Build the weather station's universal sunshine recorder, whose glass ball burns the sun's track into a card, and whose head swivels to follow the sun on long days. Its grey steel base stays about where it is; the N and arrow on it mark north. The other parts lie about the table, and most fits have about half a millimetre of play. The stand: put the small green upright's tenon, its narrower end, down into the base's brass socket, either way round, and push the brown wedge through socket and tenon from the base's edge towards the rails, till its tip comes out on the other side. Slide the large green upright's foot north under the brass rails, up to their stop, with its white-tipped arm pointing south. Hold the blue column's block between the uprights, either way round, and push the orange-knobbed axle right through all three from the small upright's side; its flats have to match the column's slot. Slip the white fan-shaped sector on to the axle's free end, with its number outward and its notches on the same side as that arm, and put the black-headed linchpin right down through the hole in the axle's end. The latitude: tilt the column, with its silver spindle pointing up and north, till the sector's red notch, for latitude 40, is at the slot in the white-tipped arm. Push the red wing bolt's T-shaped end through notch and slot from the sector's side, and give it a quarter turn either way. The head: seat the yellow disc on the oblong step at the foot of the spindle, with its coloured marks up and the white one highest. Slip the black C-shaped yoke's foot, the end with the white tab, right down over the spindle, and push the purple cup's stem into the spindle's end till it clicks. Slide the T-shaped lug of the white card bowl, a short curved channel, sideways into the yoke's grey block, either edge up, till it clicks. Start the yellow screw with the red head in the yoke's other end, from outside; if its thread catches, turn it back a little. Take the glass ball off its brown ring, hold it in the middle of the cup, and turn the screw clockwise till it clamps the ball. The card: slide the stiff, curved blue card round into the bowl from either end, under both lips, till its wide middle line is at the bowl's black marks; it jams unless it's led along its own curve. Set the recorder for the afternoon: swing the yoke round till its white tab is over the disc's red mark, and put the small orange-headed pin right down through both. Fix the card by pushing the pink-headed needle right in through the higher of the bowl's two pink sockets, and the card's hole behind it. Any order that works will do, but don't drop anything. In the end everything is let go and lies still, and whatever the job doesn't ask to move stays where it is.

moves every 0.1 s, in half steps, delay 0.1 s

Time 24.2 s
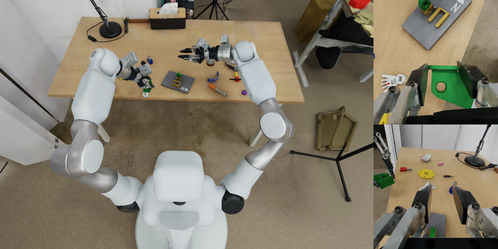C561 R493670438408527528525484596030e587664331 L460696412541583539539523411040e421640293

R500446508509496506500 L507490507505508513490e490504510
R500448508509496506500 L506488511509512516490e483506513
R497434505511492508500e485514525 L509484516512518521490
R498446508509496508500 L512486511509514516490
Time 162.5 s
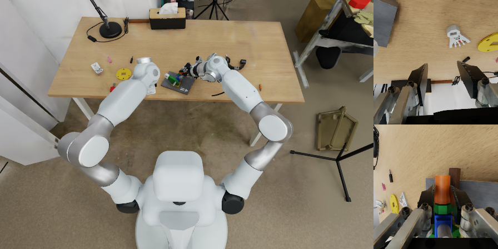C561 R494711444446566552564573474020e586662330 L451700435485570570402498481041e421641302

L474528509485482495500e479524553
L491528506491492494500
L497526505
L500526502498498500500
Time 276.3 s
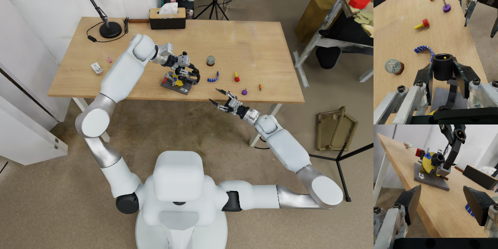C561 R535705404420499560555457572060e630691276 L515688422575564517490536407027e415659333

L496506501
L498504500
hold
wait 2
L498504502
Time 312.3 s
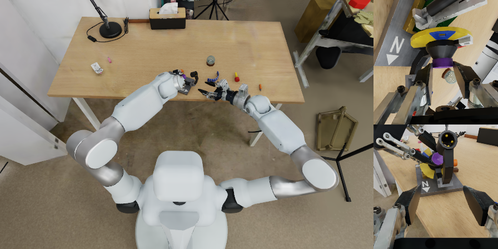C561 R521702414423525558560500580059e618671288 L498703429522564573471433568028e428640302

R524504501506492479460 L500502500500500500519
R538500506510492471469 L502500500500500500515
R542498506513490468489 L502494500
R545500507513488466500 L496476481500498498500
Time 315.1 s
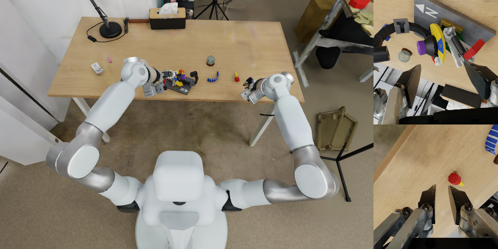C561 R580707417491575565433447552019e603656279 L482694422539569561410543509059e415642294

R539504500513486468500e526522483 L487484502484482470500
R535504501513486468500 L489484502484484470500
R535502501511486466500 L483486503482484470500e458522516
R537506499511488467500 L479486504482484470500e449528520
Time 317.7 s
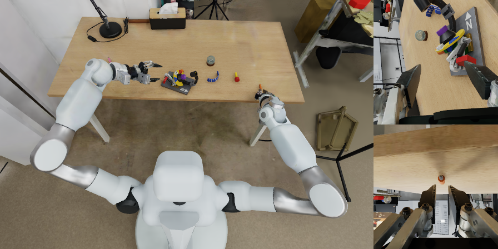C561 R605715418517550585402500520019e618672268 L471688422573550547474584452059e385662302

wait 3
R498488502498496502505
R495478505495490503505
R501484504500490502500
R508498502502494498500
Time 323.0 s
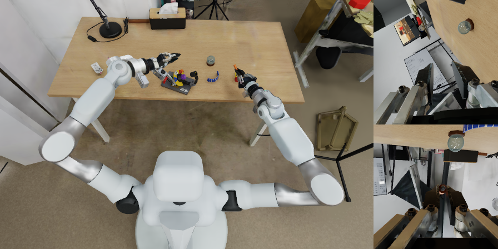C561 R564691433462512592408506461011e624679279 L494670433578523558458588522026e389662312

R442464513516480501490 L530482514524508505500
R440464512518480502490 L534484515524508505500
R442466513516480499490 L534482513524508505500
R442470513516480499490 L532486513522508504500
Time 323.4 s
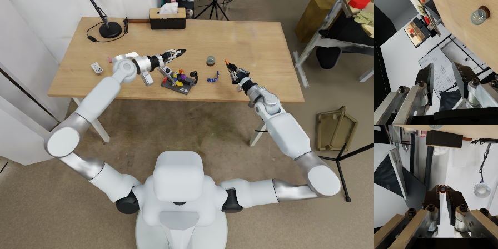C561 R552684435449501586415510449011e623679286 L501666436581515557457581539026e392661316

R442464515518480500490 L532482515524508505500
R444468513516480499490 L532484515524506505500
R444466513516480499490 L528486514520506504500
R440464512518480500490 L527490509517506506500
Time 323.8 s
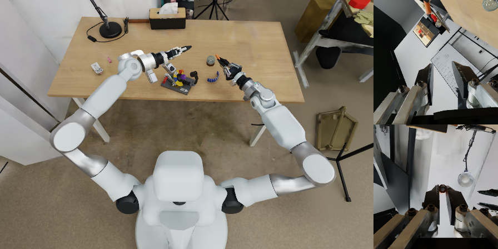C561 R540677437437491577423517438011e620676295 L507662438583508555456572555026e396661320

R444468513516482501490 L522490511516504503500
R444468513516482501490 L513494505508502502500
R449468512514482501490 L505502503
R455472511513484498490
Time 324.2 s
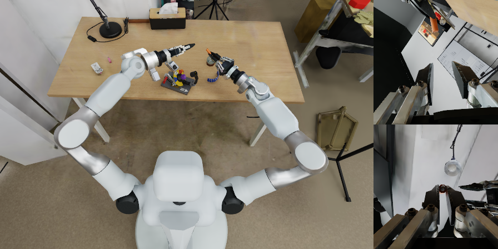C561 R528670439427482566432525431011e616674305 L510659440584505554456566561026e398661322

R467476510512488500490 L504506499
R482486507506494501490 L504506499
R485490505504494501490 L502506498
R481486504506494499490e500516522 L502506498
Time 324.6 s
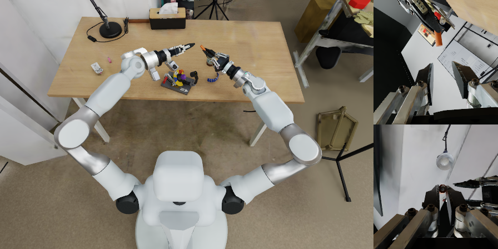C561 R522667441422478558438529427011e613674312 L510659440584505554456566561026e398661322

R481488504506494499490e501518523 L502504500
R489486504504494501490 L502504500
R491488504504496501490
R487488503506496501490
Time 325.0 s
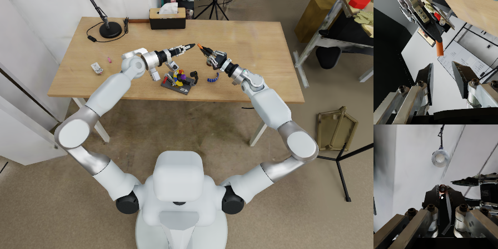C561 R519665441419477554441531426011e612675316 L510660440584506554456566561026e398661323

R485490501504496501490
R487492502504496501490
R492492500e504514511
Re507514507
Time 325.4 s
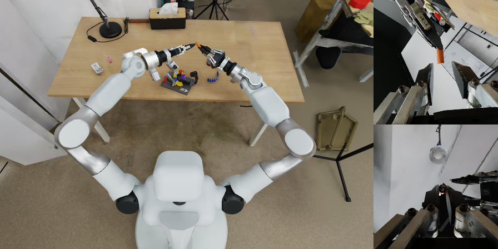C561 R516663442418475551443533425011e611676318 L510660440584506554456566561026e398661323

R504496501
R504498501
hold
hold
hold
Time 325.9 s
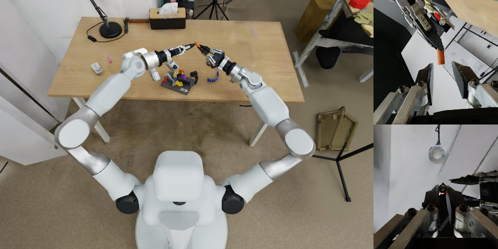C561 R516663442418474551443533425011e612677319 L510660440584506554456566561026e398661323

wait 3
L509500506
L516500509
L518498512
L512494511
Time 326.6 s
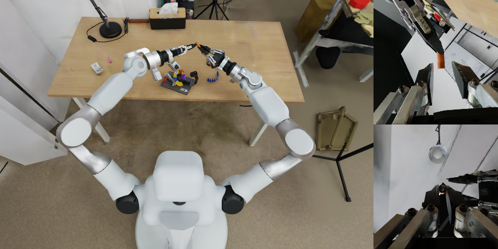C561 R516663442418474551443534425011e612677319 L513661441584506554456566561026e400661324

L508494510
L509496508
L510498510
L510498510
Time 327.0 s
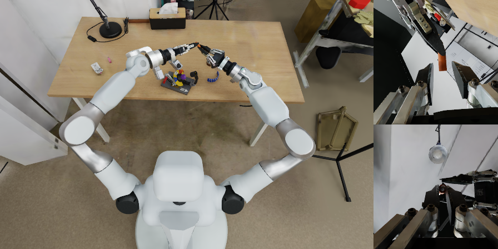C561 R516663442418474551443534425011e612677319 L515660442584506554456566561025e402660326

L507496507
L501496504502500500475
L500496502502500500475
L500498502500500498485
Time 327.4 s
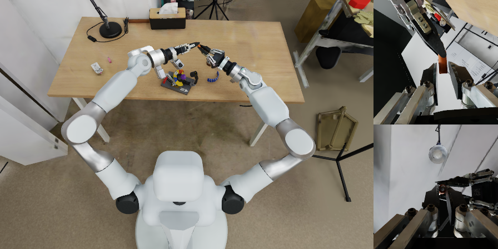C561 R516663442418474551443534425011e612677319 L516660443584506554456565562013e403660327

L500498502500500498491
L498498502500500500491
L498498502500500500491
hold
hold
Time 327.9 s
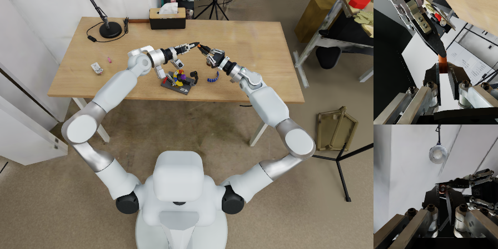C561 R516663442418474551443534425011e612677319 L516660443584506553456565562010e403661327

hold
hold
R500498500500500500514
R500500500500500500511
R500500500500500500509
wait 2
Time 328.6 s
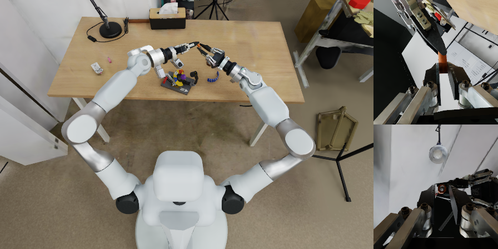C561 R516663442418474551443533425021e612677319 L516660444584505554456565562010e403661327

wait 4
R524502491
R547506479497502504500
R559488502493508515500
R551470523489510522500
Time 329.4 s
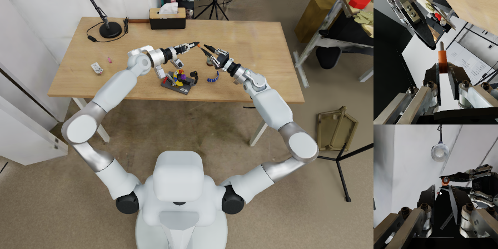C561 R522663440420472553441531426021e615679316 L516660444584505554456565562010e403661327

R532470523492508519500
R537466528492510519500
R542462535489512522500e507516506
R539464530492510521500e507516506
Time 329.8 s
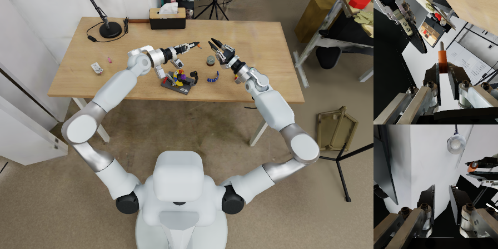C561 R529657445427466559433518428021e616681315 L516660444584505554456565562010e403661327

R541468531491510523539
R546466536489512526539
R537474528490510520529
R539478528490510520510
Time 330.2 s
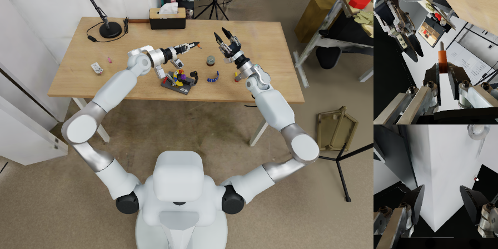C561 R539649452440458568425499434054e617683316 L516660444584505554456565562010e403661327

R552478535487512526500
R538486526490510518500
R540490524488510520500
R554492534484512527500
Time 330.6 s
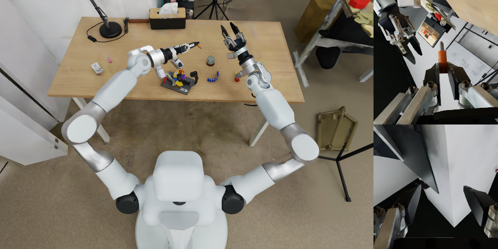C561 R548645458452456576422482440060e617683316 L516660444584505554456565562010e403661327

R538496522490508518500
R540500522488508518500
R555500532483512525500
R540500522488510518500
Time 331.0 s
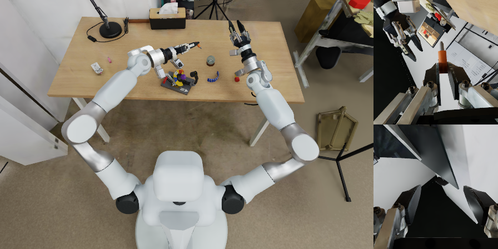C561 R558644464465457583422463449060e618684317 L516660444584505554456565562010e403661327

R539504520488510518500
R551508529483512525500
R557512530480512531500
R556514528480512531500
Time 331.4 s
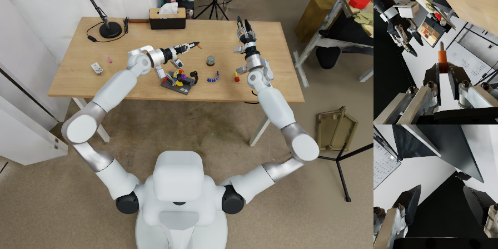C561 R569645469480462590426445461060e617684317 L516660444584505554456565562010e403661327

R550522524480512529500
R547526522478512528500
R543532517478512530500
R540532514478512528500
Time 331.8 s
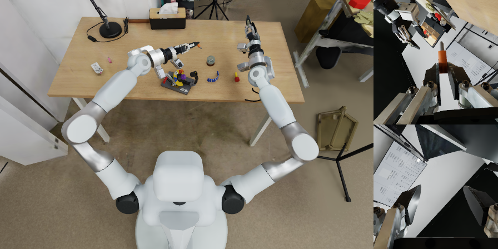C561 R580650474496475597438425478060e617684318 L516660444584505554456565562010e403660327

R536540511478510528500 L497506495504496509490
R535544509478510530500 L493514493508494520490
R531548506476510530500 L493514484512492529490
R526546503476508528500 L493518484514492533490
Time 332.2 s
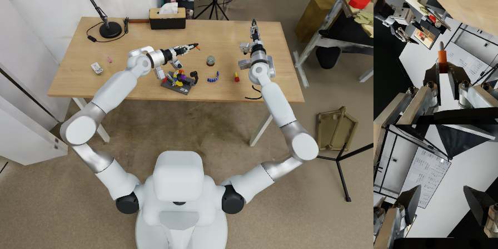C561 R588659476508492599455411496060e616684318 L514662443582511557448558563010e404658324

R516546499476508528500 L494520480514492533490
R515548497476508530500 L491522484513490535490
R504546493476506530500 L491522482513490535490
R504546491476504530500 L492522480515490536490
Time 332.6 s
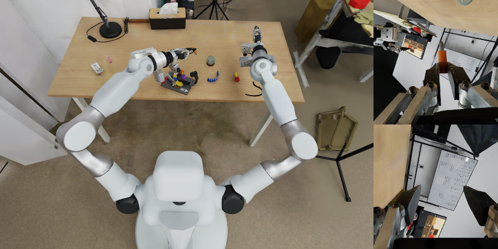C561 R592670475513513598476404515060e616683319 L512667441573524564432538563010e407653317

R495548487476504530500 L489524482515490536490
R491548484476504530500 L491522482514490533490
R480548480476502530500 L491520484514490533490
R480548478476502530500 L491522484513490535490
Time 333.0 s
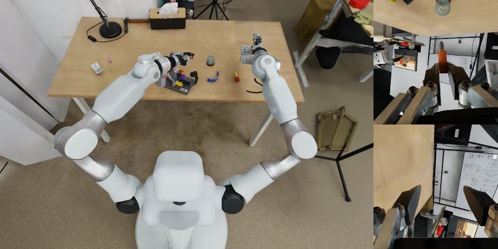C561 R591680472510533594498406533060e615683320 L509672438560534572421513560010e412647309

R473544474476500530500 L491522482513490535490
R469542473476500530500 L489522482515490536490
R463534470478498530500e494488499 L487524483515490536490e521486476
R458532467478498530500e495488497 L489524483513490535490e520490482
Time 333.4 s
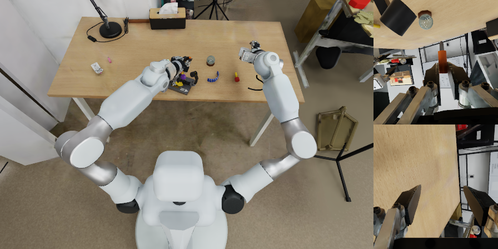C561 R585690466501551586518415550060e614683321 L507677435545540580417486554010e418643303

R459522463478498530500 L493524482511490535490
R451520461478496530500 L496520481513492535490
R445512460478494530500 L491520482515492536490e523490486
R441510459478492530500 L487522483514490533490e517496495
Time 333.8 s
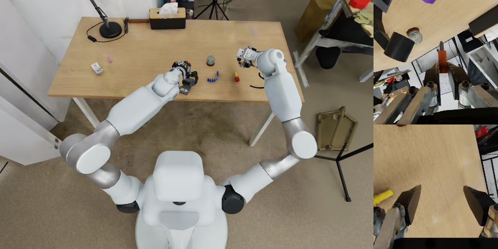C561 R576695457486563576535431564060e614681321 L504681433529541587420460545010e424640299

R464502478488496518500 L499518485506494520490
R464498476488496518500e493486494 L498516487508496520490
R446500465485492525500e493484493 L490512490513492527490e516498501
R463496472488494518500 L496514489508494522490e506502511
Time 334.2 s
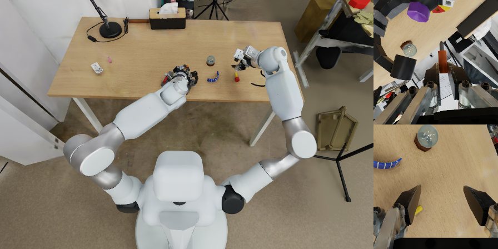C561 R565695451471568568542446573060e613681321 L502684430516538591426444537010e428639298

R465496472488494518500 L500518488506496520490
R450490463485494523500 L492516488511492527490
R457490469488494518500e495488493 L495516487507494524490
R460486467488492518500e494484491 L492514498507496518490e498506522
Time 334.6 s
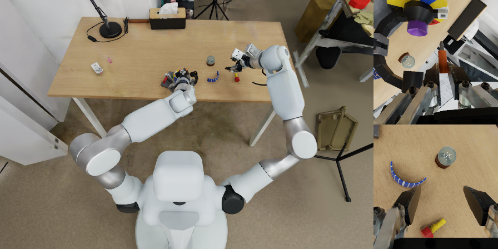C561 R556694444457568559546460579060e613680320 L501688428506535594435430530010e432639299

R455482462487492522500 L484514509507496516490e489510536
R459482469490492520500 L493526505502498511490
R460478467490490520500 L492518511501498506490
R455474462487490524500e494484489 L490516518
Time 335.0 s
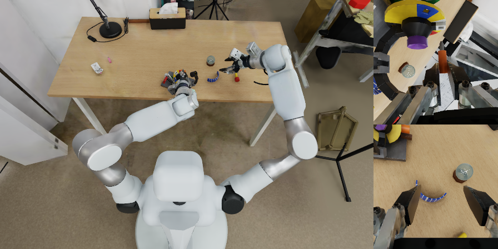C561 R547690437444566551546473585060e612678319 L498691429501532595441423526010e432640303

R458472465490492520500e493478484 L488516520e480514537
R464474468492492517500 L496506511e477514534
R462474468492492519500
R466476469492492517500e496486491 L504496501
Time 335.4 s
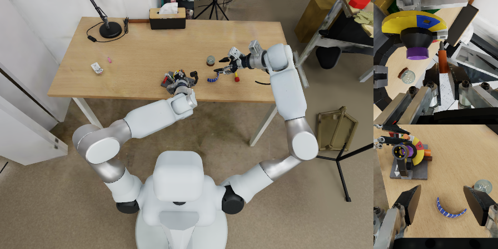C561 R538684429431559542543487589060e612676318 L497694432500532595442423526010e429641307

R473480474493492513500e490478488 L500494500
R479486481494496509500 L500496500
R482488486496496507500 L500496500e489506512
R486490489497496505500 Le487506514
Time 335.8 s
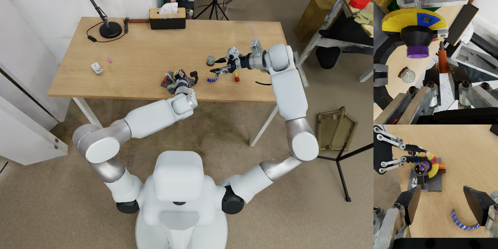C561 R533680424424554536540495592060e611674316 L497693432500531595442423526010e429642308

R488492489497496505500e488478487
R489494492497498505500e485472485
R493496493
R491496492500498502500
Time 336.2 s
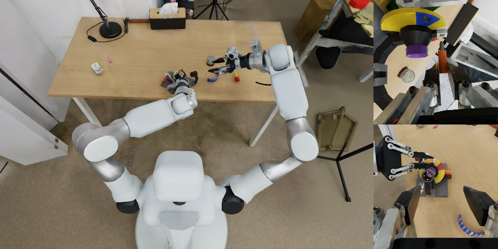C561 R530677422421551534538498592060e609671314 L497693432500532595442423526010e428642309

R487494491499496504500
R491498494e487480491
R496500497e486480491
R502506500
